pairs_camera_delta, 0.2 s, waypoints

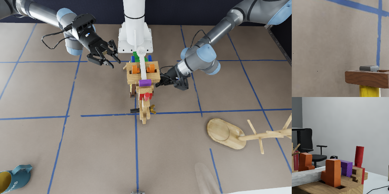R -128 -141 502, 72 68 -12, -68 65 -34, 34. L 68 -71 723, -63 38 67, -77 -19 -61, 0. Camera 703, 5 -41 -91

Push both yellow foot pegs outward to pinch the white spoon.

R: position x=+0 y=+0 z=+0 grip=+1 | L: position x=-3 y=-6 z=+8 rotation rx=+0.2 ry=-1.4 rz=+0.2 grip=-1
